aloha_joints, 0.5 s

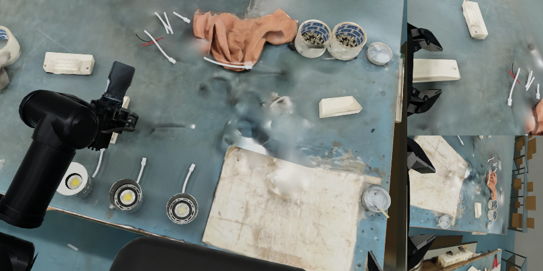R joints 53 -8 -42 -161 -21 52 34, 257 -328 189, 79 23 -57, 28 -96 0, 107. L joints -11 24 -8 -105 47 82 38, 471 302 20, 50 20 -84, -4 -97 -25, 77. Camera 129 14 847, 37 6 -93, 22 -98 2
[-0.197, 0.417, -0.135, -1.835, 0.816, 1.424, 0.670, 0.72, 0.927, -0.138, -0.736, -2.814, -0.361, 0.915, 0.585, 1.00]

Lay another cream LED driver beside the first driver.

[-0.370, 0.573, -0.202, -1.793, 1.045, 1.560, 0.658, 0.72, 0.927, -0.138, -0.736, -2.814, -0.361, 0.915, 0.585, 1.00]
